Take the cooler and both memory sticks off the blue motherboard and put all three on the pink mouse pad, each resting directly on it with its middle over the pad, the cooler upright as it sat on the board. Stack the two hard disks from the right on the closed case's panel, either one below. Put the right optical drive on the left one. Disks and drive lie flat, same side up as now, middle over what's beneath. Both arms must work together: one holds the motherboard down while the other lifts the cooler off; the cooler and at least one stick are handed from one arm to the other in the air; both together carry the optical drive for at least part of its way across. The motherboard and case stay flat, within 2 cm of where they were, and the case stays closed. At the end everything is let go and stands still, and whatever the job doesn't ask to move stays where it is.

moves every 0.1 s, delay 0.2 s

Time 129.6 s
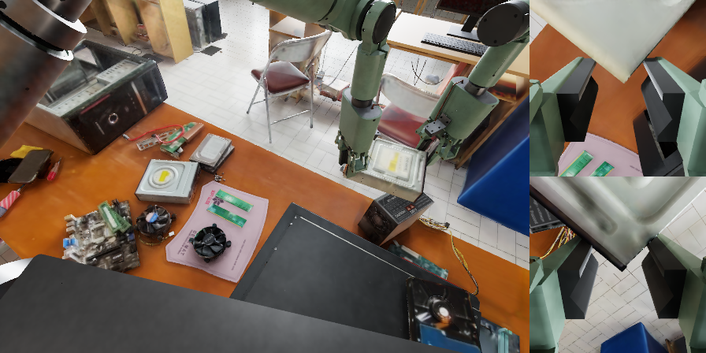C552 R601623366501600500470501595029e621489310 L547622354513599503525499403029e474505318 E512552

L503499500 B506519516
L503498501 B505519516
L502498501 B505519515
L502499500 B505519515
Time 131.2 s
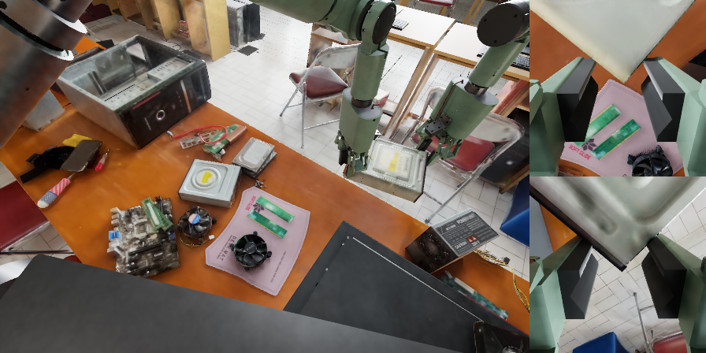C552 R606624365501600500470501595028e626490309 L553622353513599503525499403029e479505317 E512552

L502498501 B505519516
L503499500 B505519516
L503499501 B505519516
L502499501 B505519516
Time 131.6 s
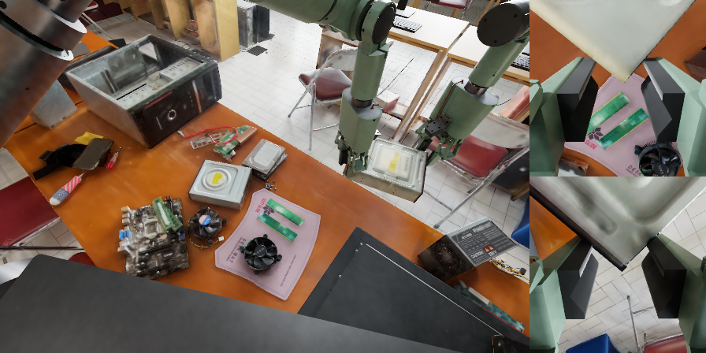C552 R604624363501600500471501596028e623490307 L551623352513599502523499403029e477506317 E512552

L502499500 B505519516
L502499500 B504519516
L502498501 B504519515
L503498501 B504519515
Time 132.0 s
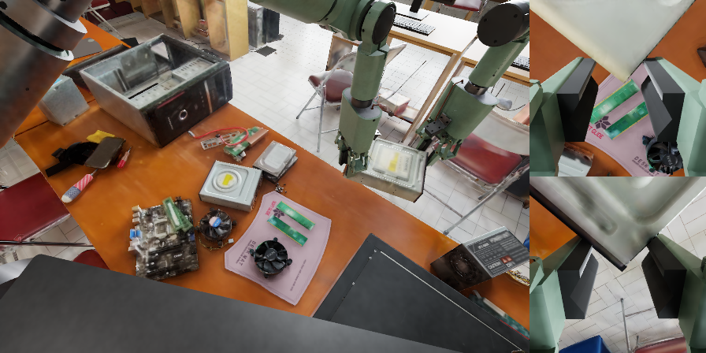C552 R603626364501600500471501596028e623492307 L550625353514599503523499403029e476508318 E512552

L503499500 B503520515
L502499500 B503520516
L502499501 B503520516
L503498501 B503520516
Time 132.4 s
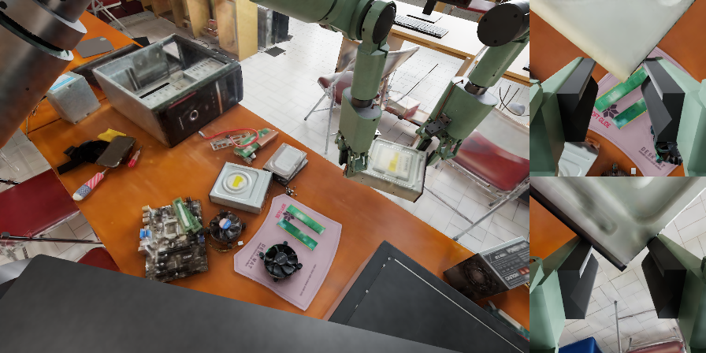C553 R606624361501600500471501596028e626490305 L553623350513599502524499403029e479506315 E512552

L503498500 B503520516
L502499500 B503519516
L502499501 B503519516
L502499501 B503519516
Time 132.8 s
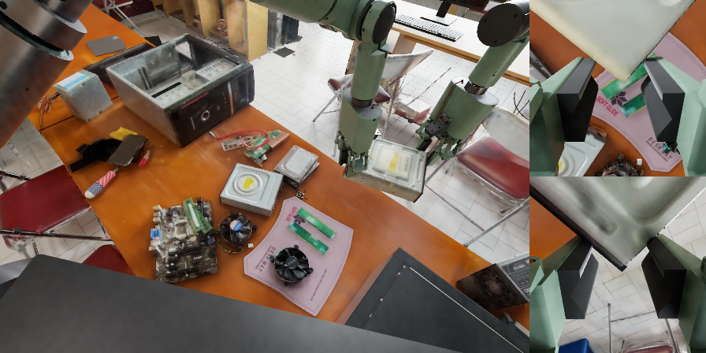C553 R606625362501600500472501596028e625491305 L552623351513599502523499403029e478506317 E512552

L503498500 B503520516
L503499500 B503520516
L502499500 B503520516
L502498501 B503520516
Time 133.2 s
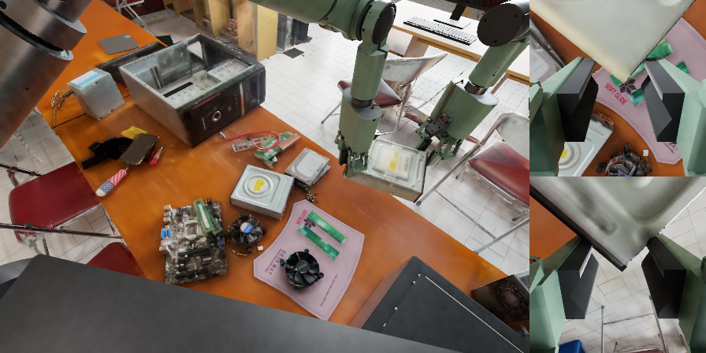C552 R604623366501600500470501595028e625489310 L551621354513599503525499403029e478504318 E512552

L503499501 B503520515
L503499500 B504519515
L502499500 B503515511
L502499501 B501510508
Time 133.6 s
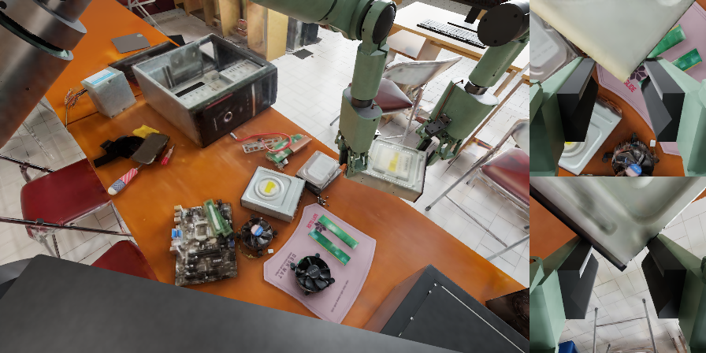C552 R605624363501600500470501596028e625490306 L552623351513599503524499403029e478506315 E512552

L503498501 B500505505
L502498500
L502499500
L503499501
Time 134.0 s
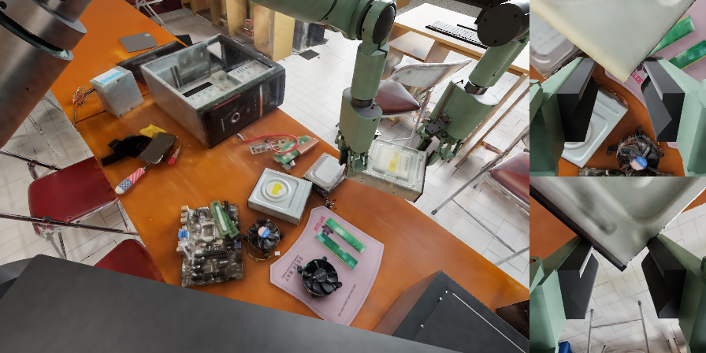C553 R607625363501600500471501596028e626491306 L553624351513599502523499403029e480507317 E512552

L503499501
L502499500
L502499500
L503498501
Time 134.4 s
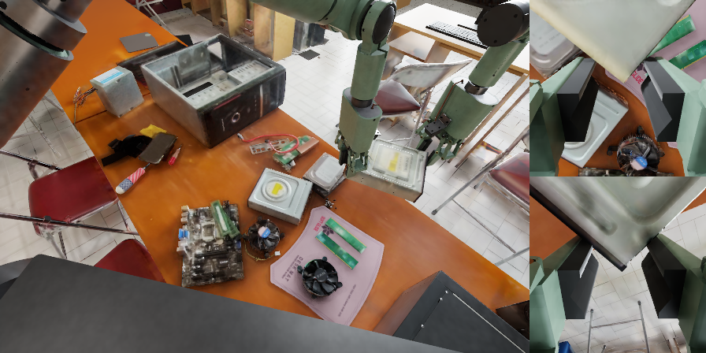C553 R607625362501600500471501596028e626491306 L554624351514599502523499403029e480507317 E512552

L503498501
L502499500
L502499500
L502499501
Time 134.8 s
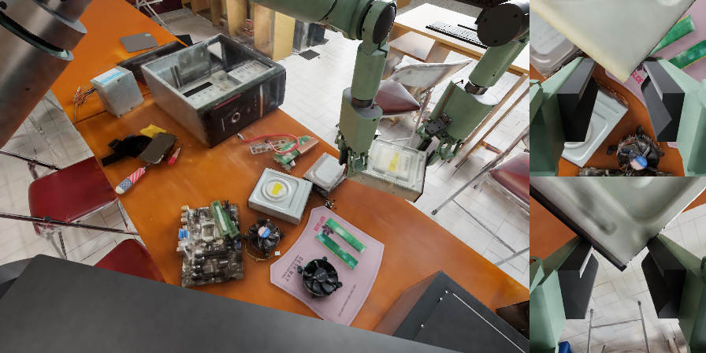C553 R607625362501600500471501596028e626491306 L554624351513599502523499403029e479507317 E512552

L503498501
R487501502 L491499502
R476501503 L479500504
R465503504 L470501505
R460505505 L465503506
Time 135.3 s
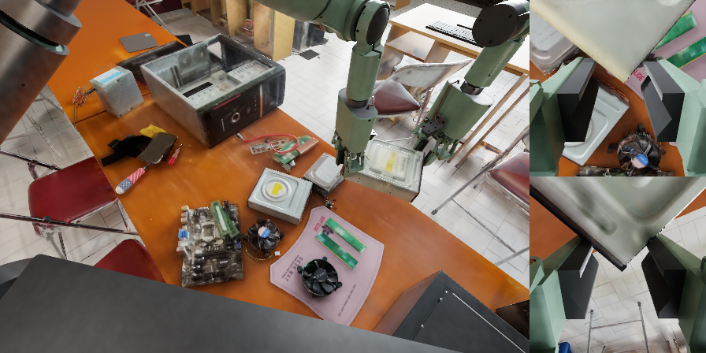C553 R602626363500600499472501596028e622492307 L549625352513599502523499403029e476503318 E512552

R457507505 L462504507
R456507505e461506508 L461504507
R457509505e460508507 L461506507
R458512505 L463509507e480486510
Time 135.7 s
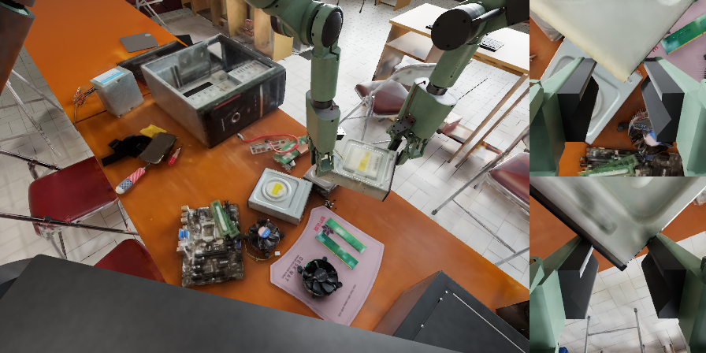C553 R585628365500600499471501596028e610495311 L531627354514599502523499403028e467495322 E512552

R460518504 L465516506e484493511
R462523504 L467520506
R463525504 L467523506
R463526504 L467523506
